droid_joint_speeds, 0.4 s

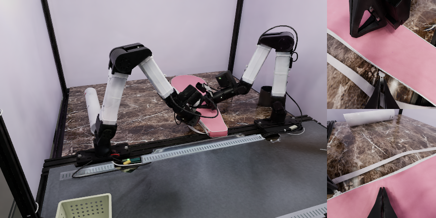R joints 53 96 22 42 -14 -10, 212 -88 43, 35 78 -52, 91 -41 0, 0. L joints -83 109 50 8 -19 -20, 106 -26 21, 39 -56 -73, -83 -56 -1, 7. Camera -764 375 618, 84 -24 -49, -28 -96 0

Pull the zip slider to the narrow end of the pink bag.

[0.00, 0.00, 0.00, 0.00, 0.00, 0.00, 1.00, -0.35, 0.01, 0.03, -0.13, -0.21, -0.29, 1.00]
